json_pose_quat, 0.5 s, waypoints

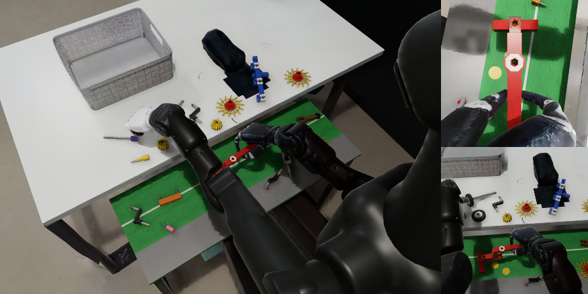R 440 32 -4, 2 41 -91, 97 23 12, 16, tips 1 91 166, -1 129 182, -14 93 121, -32 100 124, -51 106 119. L 633 235 53, 17 -26 -95, 84 54 0, 25, tips -4 99 163, -4 148 168, 12 111 112, 28 109 113, 48 110 110. Camera -14 345 882, 48 -26 -84, -47 -88 0
{"right": {"position": [0.440, 0.032, -0.004], "rotation": [0.123, -0.597, -0.774, -0.172], "gripper": 0.016, "thumb": [0.001, 0.091, 0.166], "index": [-0.001, 0.129, 0.182], "middle": [-0.014, 0.093, 0.121], "ring": [-0.032, 0.100, 0.124], "little": [-0.051, 0.106, 0.119]}, "left": {"position": [0.633, 0.235, 0.053], "rotation": [0.137, 0.475, 0.866, -0.073], "gripper": 0.025, "thumb": [-0.004, 0.099, 0.163], "index": [-0.004, 0.148, 0.168], "middle": [0.012, 0.111, 0.112], "ring": [0.028, 0.109, 0.113], "little": [0.048, 0.110, 0.110]}}

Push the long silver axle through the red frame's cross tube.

{"right": {"position": [0.455, 0.040, 0.002], "rotation": [0.156, -0.610, -0.768, -0.118], "gripper": 0.000, "index": [-0.001, 0.128, 0.182]}, "left": {"position": [0.633, 0.232, 0.055], "rotation": [0.141, 0.477, 0.864, -0.076], "gripper": 0.031, "thumb": [-0.004, 0.100, 0.163]}}
